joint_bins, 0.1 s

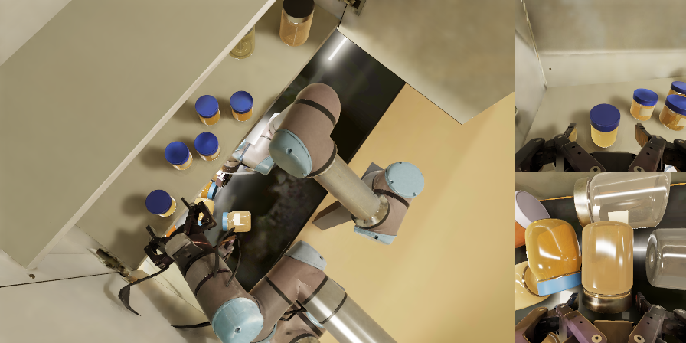R joints 96 -40 114 -165 -75 185, 519 39 49, 0 26 -97, 3 -97 -26, 87. L joints 82 -124 127 -153 -95 183, 443 271 692, 84 -20 -50, -23 -97 0, 88. Camera 233 227 1420, 14 -20 -97, -81 -59 0

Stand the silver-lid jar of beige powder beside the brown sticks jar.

128 129 127 127 128 128 255 128 128 128 128 128 128 255
